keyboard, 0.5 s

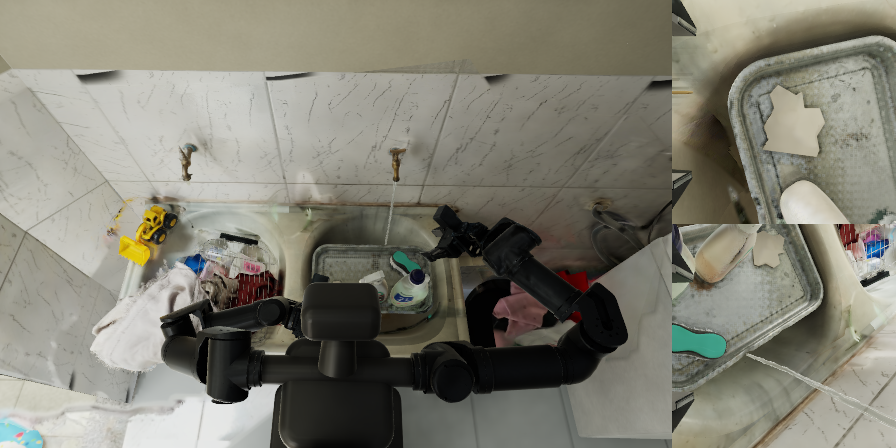R 282 1124 554, -53 79 32, 52 0 86, 79. L -63 1283 382, 12 93 34, 95 -1 -31, 95. Camera 1326, 0 87 49, 100 0 0

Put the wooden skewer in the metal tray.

L> a15 r4 s29 k1 q2 j1
